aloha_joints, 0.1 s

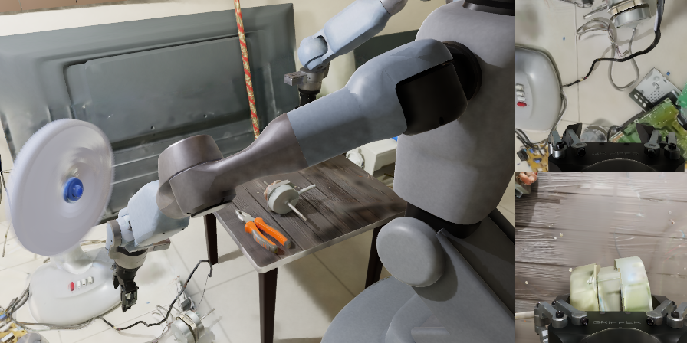R joints -137 -69 63 65 66 -21 -44, 573 -193 507, -1 10 -100, 99 -15 -2, 93. L joints 4 -42 71 -47 7 0 27, 548 516 305, 33 13 -94, -93 21 -30, 72. Camera -285 779 1196, 63 -57 -53, -67 -74 0
[0.063, -0.734, 1.241, -0.813, 0.113, -0.001, 0.477, 0.70, -2.394, -1.205, 1.103, 1.136, 1.157, -0.358, -0.774, 0.90]

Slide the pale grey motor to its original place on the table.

[0.041, -0.657, 1.209, -0.967, 0.060, 0.090, 0.505, 1.00, -2.394, -1.205, 1.103, 1.136, 1.157, -0.358, -0.774, 0.50]
